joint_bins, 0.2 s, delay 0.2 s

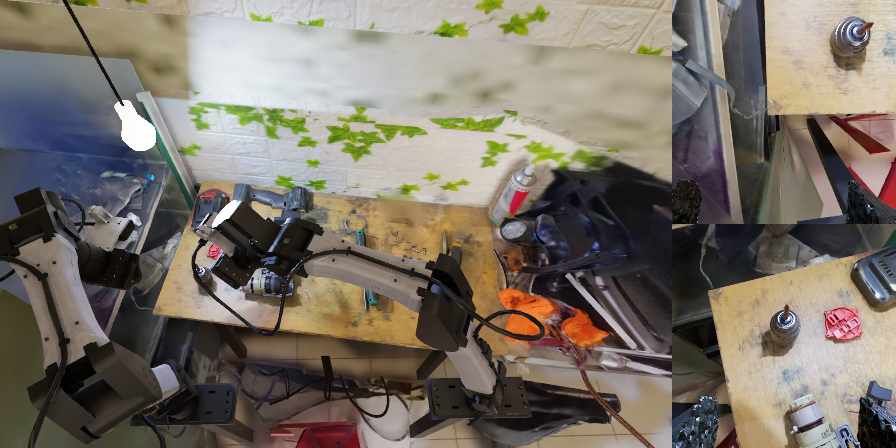R joints 65 121 114 -39 0 0, 240 213 211, 29 62 -73, 91 -42 0, 66. L joints 33 73 76 -82 9 42, 205 411 219, 23 -4 -97, -17 -99 0, 68. Camera -140 7 938, 53 -2 -84, -2 -100 1

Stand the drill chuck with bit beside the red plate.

done
